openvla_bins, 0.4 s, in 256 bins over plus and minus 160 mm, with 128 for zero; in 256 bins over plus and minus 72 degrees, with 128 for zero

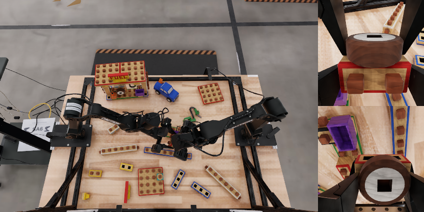R 86 169 925, -44 23 87, -33 86 -39, 51. L 72 176 953, 84 46 29, -34 86 -39, 63. Camera 1050, -1 -42 -91

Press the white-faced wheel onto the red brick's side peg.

128 128 128 128 128 128 211 128 128 128 128 128 128 157
